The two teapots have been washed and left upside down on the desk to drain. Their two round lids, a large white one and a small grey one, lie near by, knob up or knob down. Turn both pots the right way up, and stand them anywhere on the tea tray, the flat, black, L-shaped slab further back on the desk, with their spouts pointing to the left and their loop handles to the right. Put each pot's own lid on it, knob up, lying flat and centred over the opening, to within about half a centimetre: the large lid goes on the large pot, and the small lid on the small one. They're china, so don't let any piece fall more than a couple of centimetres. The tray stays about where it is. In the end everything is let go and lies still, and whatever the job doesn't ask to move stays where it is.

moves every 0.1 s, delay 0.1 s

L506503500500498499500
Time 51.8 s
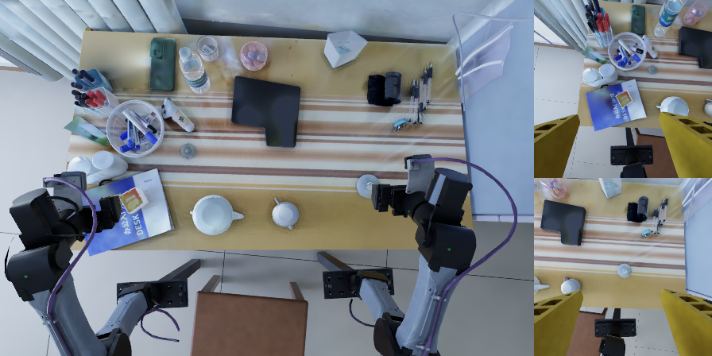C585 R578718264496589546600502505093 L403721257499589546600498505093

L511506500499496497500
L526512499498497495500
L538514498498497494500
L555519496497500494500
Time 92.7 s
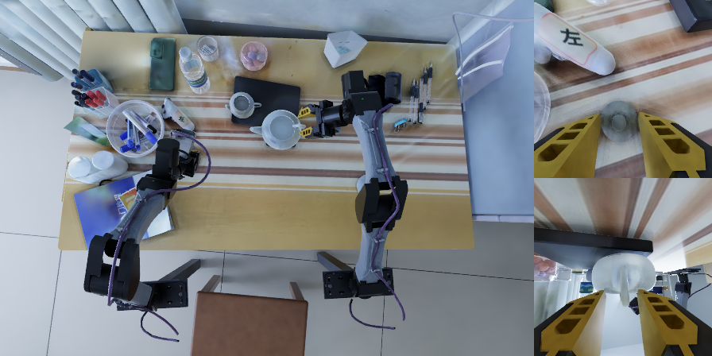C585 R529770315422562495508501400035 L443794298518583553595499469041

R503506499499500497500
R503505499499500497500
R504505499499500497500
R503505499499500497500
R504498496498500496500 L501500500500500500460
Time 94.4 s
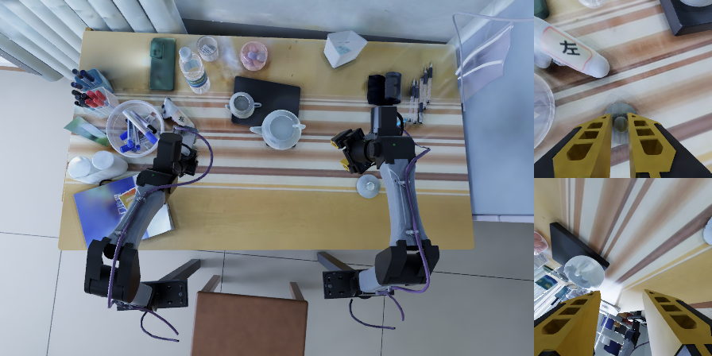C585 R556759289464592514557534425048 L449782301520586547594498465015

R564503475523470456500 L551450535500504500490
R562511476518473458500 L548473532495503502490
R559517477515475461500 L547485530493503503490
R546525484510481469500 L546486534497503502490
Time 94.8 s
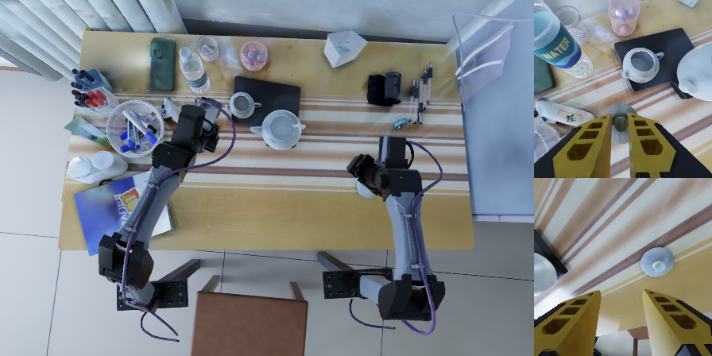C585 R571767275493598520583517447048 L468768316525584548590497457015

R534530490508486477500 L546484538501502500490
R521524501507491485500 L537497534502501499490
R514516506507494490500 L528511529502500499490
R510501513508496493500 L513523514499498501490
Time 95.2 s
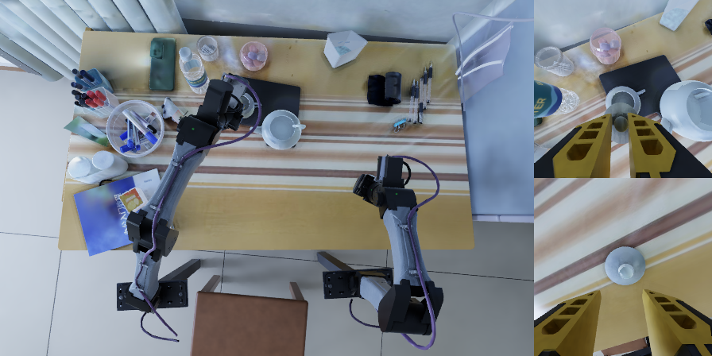C585 R577779267504598517590503457048 L483766329529582550588498452015

R508496514508498494500 L505525506497497502490
R507494512507499495500 L502512503499497501490
R507494510506499495500 L502500503
R506495508505499495500 L502494504502498499490
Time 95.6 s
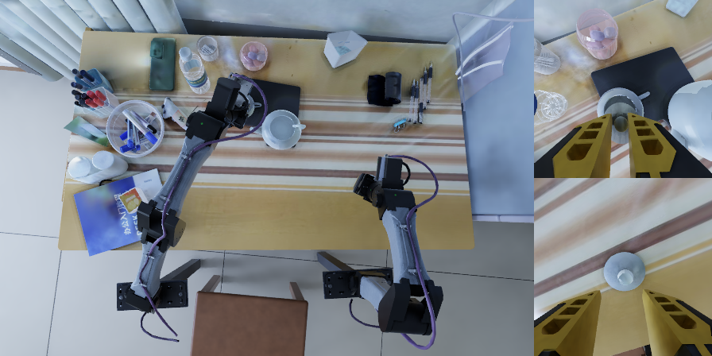C585 R578779269505598520591504458048 L483774329528584546588497452015

R506495507505499495500 L502494504502498499490
R505495506504499496500 L502494504502497499490
R503495505503499498500 L502494504502498499490
R501495504503499499500 L502494504502498500490
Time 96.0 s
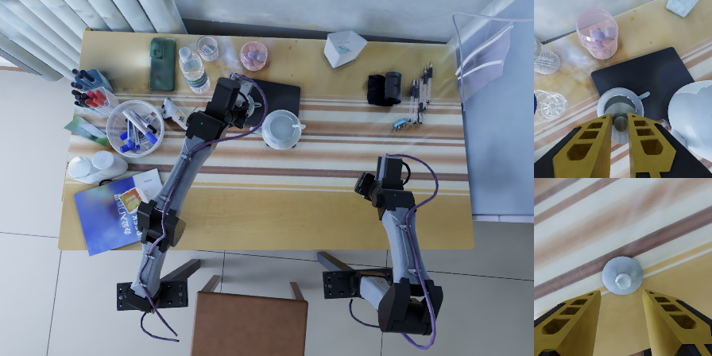C585 R579779270509597522591501459048 L483773329527584546588497453015

R500495503 L502494504
R500496502 L501497502
hold
L499504499
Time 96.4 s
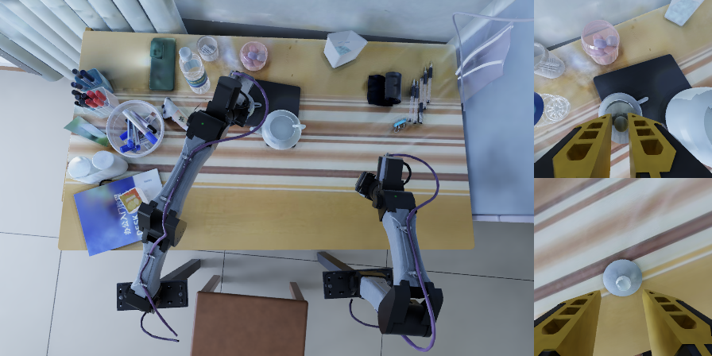C585 R579778270509597524591502459048 L484771331527583549589498454015

L498504499
L499503499
L499502499
hold
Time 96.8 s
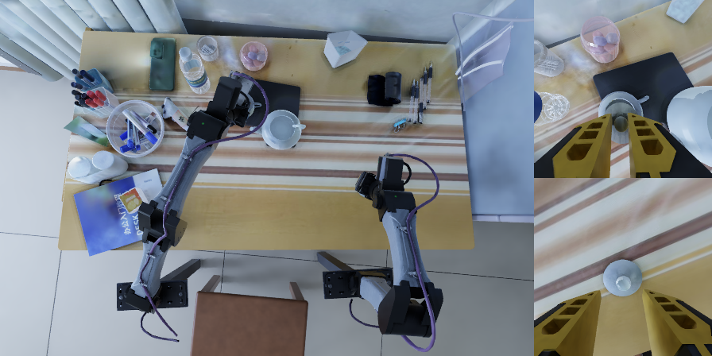C585 R579778270509597524591502459048 L484772330527584548589498454015

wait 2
L501503502
L501506504501500499490
L500510506
L499511508
L499510508
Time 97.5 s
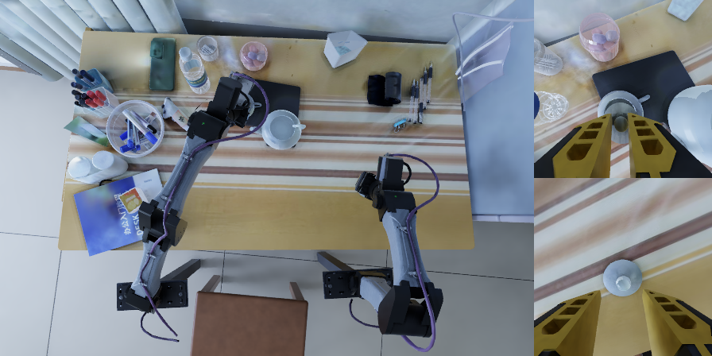C585 R579778270509597524591502459048 L484773331527584548589498454015

L500508507
L501505505
L501503505
L501503505
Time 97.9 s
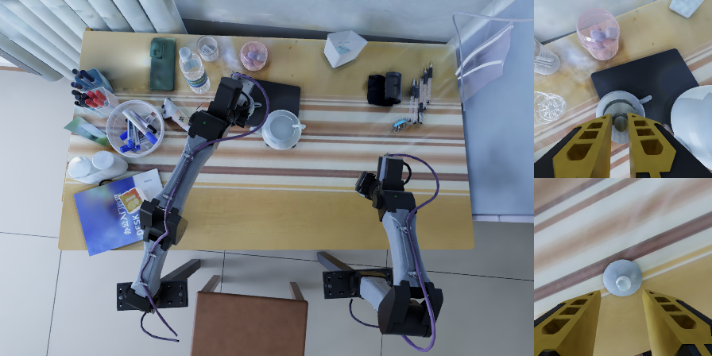C585 R579778270509597524591502459048 L484775331526584547589498454015

L501502505
L501500505
L501499504
L500500503
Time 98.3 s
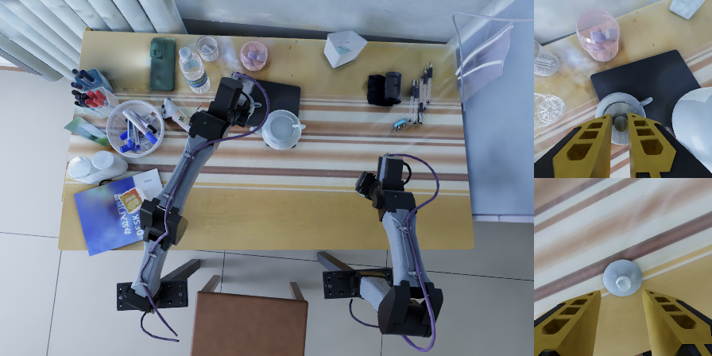C585 R579778270509597524591502459048 L485775332527583549589498454015

hold
L499502500
L499501500
hold
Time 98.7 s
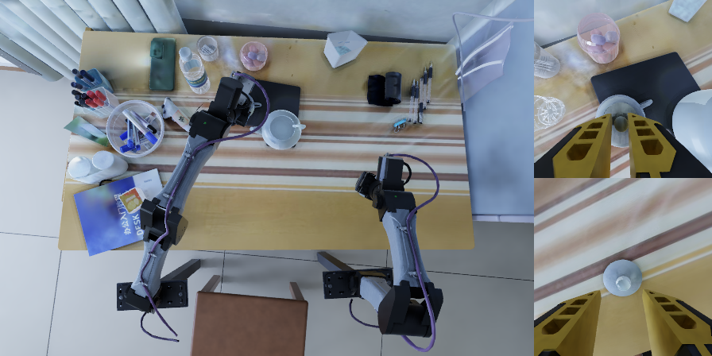C585 R579778270509597524591502459048 L485775332527583549589498454015

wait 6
R500505504502500500500 L500499499499500501527
R500510508503500500500 L500499499499500501527
R500520506 L500499499499500501521
R501528502500500500500 L499499497
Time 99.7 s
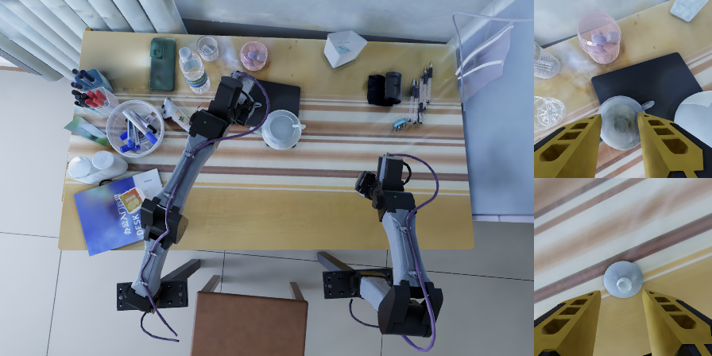C585 R579779271509596527591503459048 L485776333527583549589498454040

R501530499 L497496492498500501500
R501527499497500500500 L495492488496500502500
R500518501 L493474485498500501500
R500511502 L493456483
